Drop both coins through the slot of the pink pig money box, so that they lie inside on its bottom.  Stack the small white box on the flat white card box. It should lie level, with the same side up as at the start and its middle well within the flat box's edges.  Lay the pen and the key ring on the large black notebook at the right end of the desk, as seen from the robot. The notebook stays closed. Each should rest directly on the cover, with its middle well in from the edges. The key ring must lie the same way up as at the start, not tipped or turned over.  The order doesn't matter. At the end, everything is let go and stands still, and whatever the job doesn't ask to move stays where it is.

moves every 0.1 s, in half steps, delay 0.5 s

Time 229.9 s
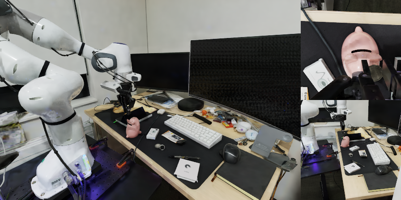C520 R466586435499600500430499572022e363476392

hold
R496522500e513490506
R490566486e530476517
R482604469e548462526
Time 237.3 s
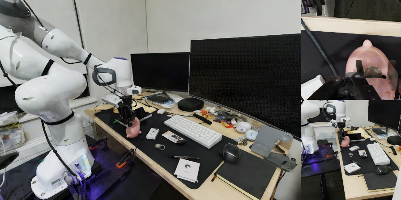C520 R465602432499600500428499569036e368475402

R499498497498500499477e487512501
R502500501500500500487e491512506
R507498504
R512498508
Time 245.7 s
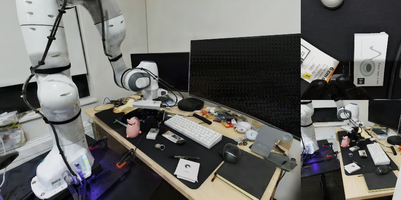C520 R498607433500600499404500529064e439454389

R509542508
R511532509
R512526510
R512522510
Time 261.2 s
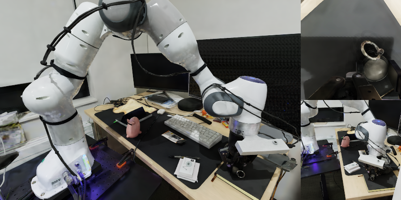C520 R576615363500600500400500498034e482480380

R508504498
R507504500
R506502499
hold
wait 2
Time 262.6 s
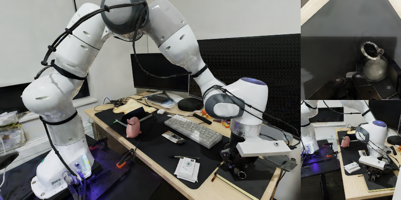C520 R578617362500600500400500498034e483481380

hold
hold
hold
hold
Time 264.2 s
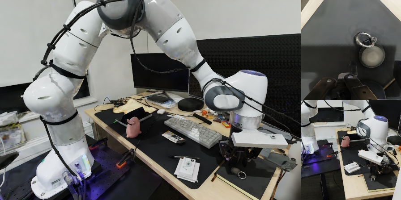C520 R577610365500600499402501520049e480477382

R403490548502612494500
R410492545503606492500
R415494543503600492500
R425498535504586493500
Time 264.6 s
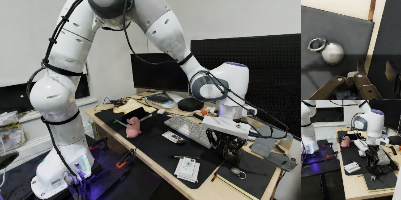C520 R565605373497600498425499566032e472470387

R437502529504574493500
R452506519504554493500
R465508511504538493500
R476504504504524493500
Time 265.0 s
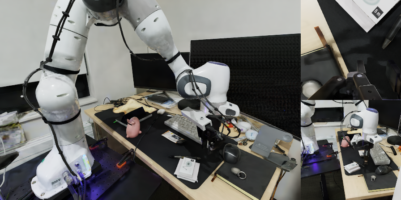C520 R554606380497600498471501596032e465466391

R484498499503514495500
R488494497503508495500
R490494496503504495500
R489494498503504495500
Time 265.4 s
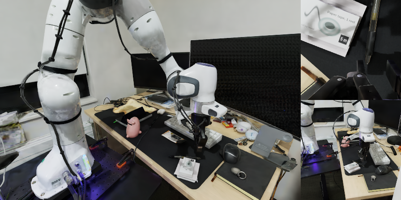C520 R546607385497600498505502600032e461463392

R489494498503502495500
R490494501505502496500
R492494502
R494494501
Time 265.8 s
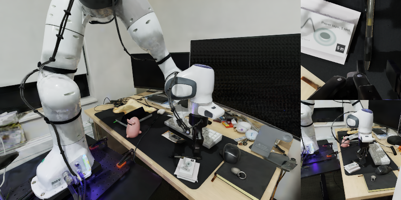C520 R545608386497600498512502599032e460463393

hold
hold
hold
R503502499
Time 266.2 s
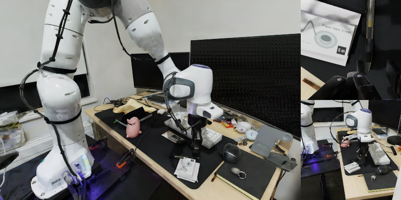C520 R544608385499600499514501599032e459463393

R503504499
R504504498
R504504498
R504504498
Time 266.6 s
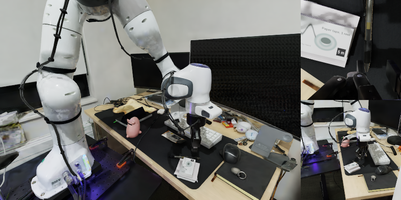C520 R543607386499600501513499599032e458462391

R504504498
R504504498
R504516498
R506528499
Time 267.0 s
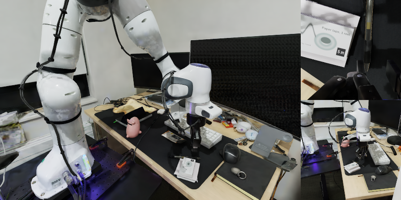C520 R543607386499600501513499599032e458462392

R506546499
R504560500497500501495
R506560502
R509554501
R511542502
R512530500
R511522502
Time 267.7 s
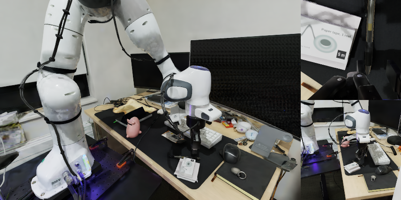C520 R543611385500600501513499599031e461464393

R511516502
R510510504
R510508504
R508504505
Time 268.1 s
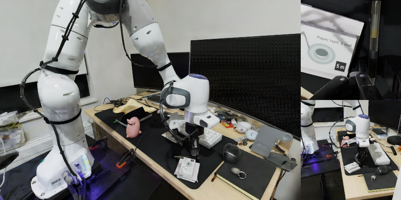C520 R543617385499600499513501599027e464467396

R508504505
R508504505
R508504505
R507504504
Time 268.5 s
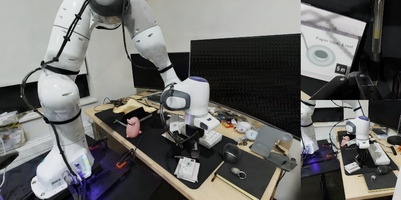C520 R543619385499600499513501599027e466468397

R504504500
hold
hold
hold
hold
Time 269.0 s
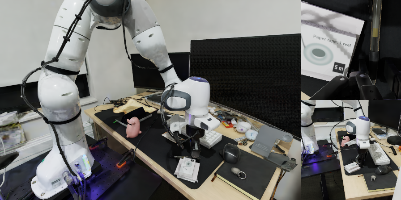C520 R544620385499600500513500599027e467468396

hold
R498498499500500500472
R498498496500500500472
R498498496500500500477
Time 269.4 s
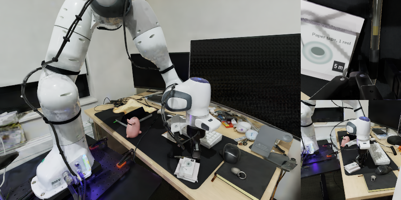C520 R544620385499600500513500599027e467469396

R498498496500500500487
R498482499500500500490
R498464499500500500490
R498420499500500500490
R497378498
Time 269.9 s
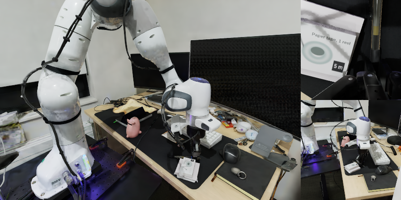C520 R544620385499600500513500599011e467469396

R509338496501490503490
R521316497504480505490
R561354487504462505490
R595402473501446506490
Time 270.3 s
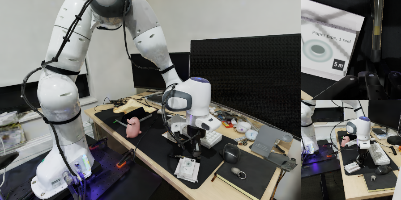C520 R545619385500600500513500599010e466468395

R622454461498432506490
R641492454496424507490
R654514456495422508490
R662524461495420508490
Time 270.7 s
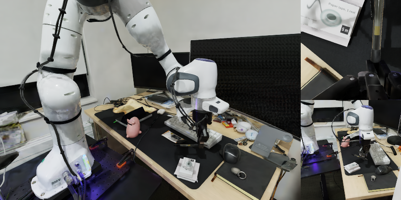C520 R551599384502600500505500600010e459462391

R667526462495420508490
R670526464496420507490
R644566471496432507490
R619606476498446506490
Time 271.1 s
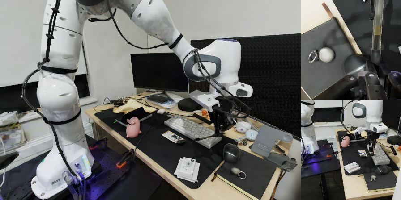C520 R568587379503600502472499596010e462464388

R579626488498464506490
R547626497498480506490
R527598503497490505490
R522566507
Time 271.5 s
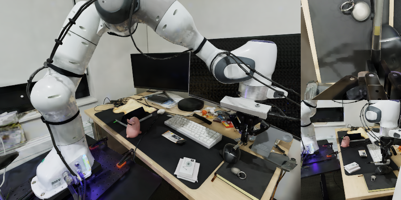C520 R590590373502600501437501577010e479477387

R520538506
R517522504
R513514501
R512510500
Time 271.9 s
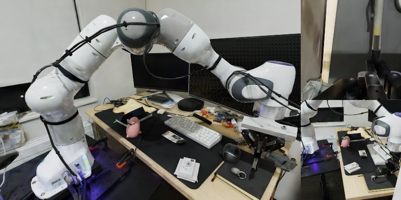C520 R601610370499600500423499564010e491494385

R509506501
R509504501
R508500503
R508500503
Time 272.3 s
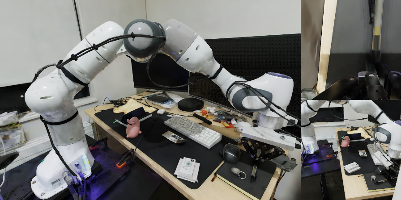C520 R602615371498600500423499563010e494499385

R508500503
R508500503
R506500502
R504500500
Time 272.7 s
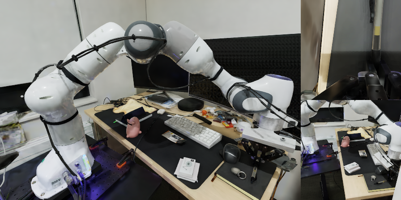C520 R602616371499600500423499563010e494500385

hold
hold
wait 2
R498500499500500500514
R498500499500500500514
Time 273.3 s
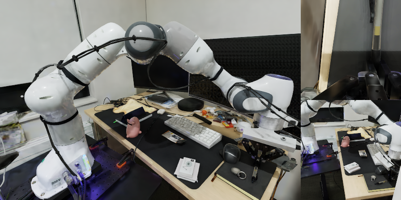C520 R603616371499600500422500563010e495501385

R498500499500500500513
hold
hold
hold
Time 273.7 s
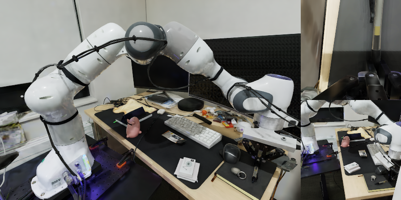C520 R603616371499600500422500563010e495501385

hold
hold
hold
hold
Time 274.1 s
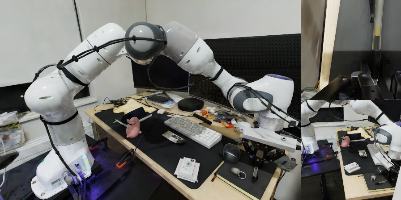C520 R603616371499600500422500563023e494500385

hold
R498482499
R498464499
R498420499500500500540
R497378501500500500540
R491358499501500503540
R481352500501502506540
R478382498500504507540
R475412498500504507532
R475452498499504509522
R475478498499504509512
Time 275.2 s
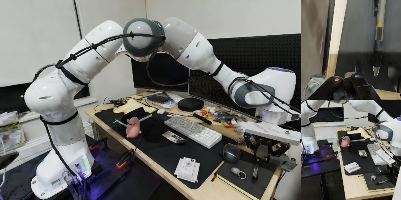C520 R606608371502600499422502562042e493497384

R478492498497504508500
R481494497498504506500
R481494497498504506500
R481494497498504506500
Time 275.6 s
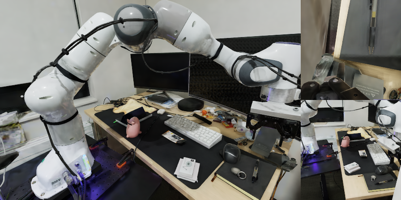C520 R606591371503600500421502562080e489490383

R482494498498504506500
R486494500
R492492502
R495494504
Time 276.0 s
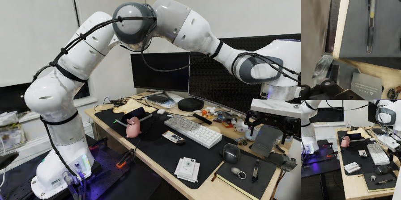C520 R605590371502600500421502562088e489489383

R496496502
hold
hold
hold
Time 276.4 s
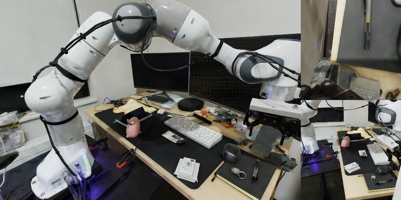C520 R604590370500600500422500563088e488489383

hold
hold
hold
hold
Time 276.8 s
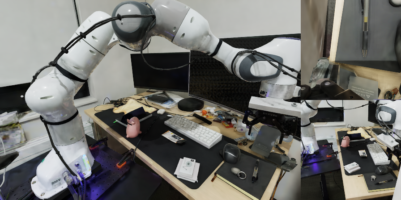C520 R603589371499600500423500563088e488488384

hold
hold
hold
hold
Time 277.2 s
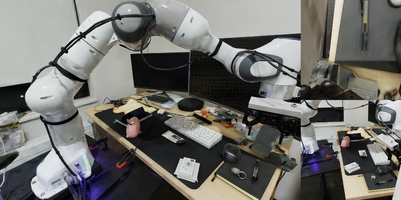C520 R603589371499600500423499563088e488488384

hold
hold
hold
hold
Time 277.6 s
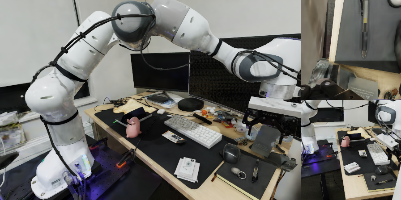C520 R603589371499600500423500563088e488488384

hold
hold
hold
hold
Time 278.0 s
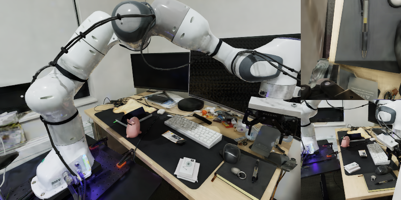C520 R603589371499600500423500563088e488488384

done
